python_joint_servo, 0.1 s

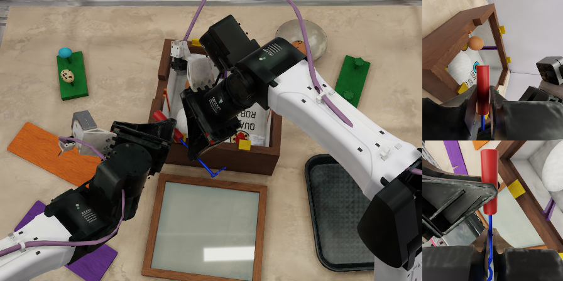R joints 38 114 106 -60 -35 9, 275 32 177, -12 63 -77, 53 -61 -59, 4. L joints -45 72 36 10 -35 -87, 320 86 176, 92 -11 -37, 31 -35 88, 18. Camera 0 2 855, 40 0 -92, -1 -100 0
right.servo_j([0.661, 1.994, 1.842, -1.055, -0.609, 0.158])
right.gripper.move(0.004)
left.servo_j([-0.783, 1.254, 0.624, 0.175, -0.603, -1.524])
left.gripper.move(0.018)

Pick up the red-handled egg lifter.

right.gripper.move(0.000)
left.gripper.move(0.036)
